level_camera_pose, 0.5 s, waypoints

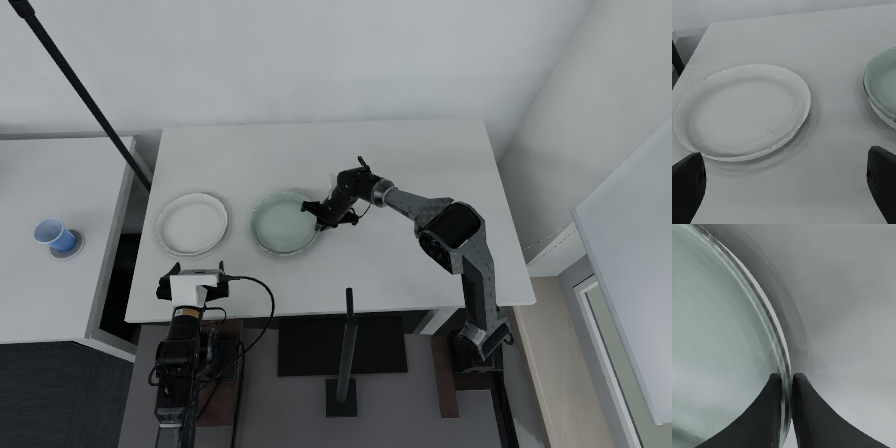R -32 909 480, -37 93 0, 93 37 -8, 4. L -298 840 335, -9 39 92, 100 7 7, 88. Camera 952, 1 88 47, 100 -1 0
R492727370463593500593537492004 L425710334491539592600507507088

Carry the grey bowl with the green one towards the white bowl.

R491733370464593499593536492000
